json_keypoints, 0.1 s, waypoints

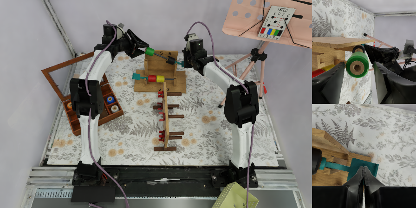R 580 -117 132, 79 18 -58, 23 -97 0, 0. L 591 109 217, 59 -72 -37, 2 -45 89, 49. Camera -125 44 896, 50 0 -87, 1 -100 1
{"right": {"points": [484.8, -139.5, 201.8, 578.0, -107.7, 132.3, 582.5, -127.2, 132.4]}, "left": {"points": [519.5, 194.7, 262.0, 591.3, 93.5, 248.2, 589.9, 124.2, 186.8]}}

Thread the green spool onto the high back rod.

{"right": {"points": [481.8, -140.4, 197.4, 572.0, -109.4, 123.7, 576.5, -128.9, 123.9]}, "left": {"points": [516.9, 205.8, 260.6, 590.8, 107.3, 240.2, 591.9, 144.2, 182.2]}}
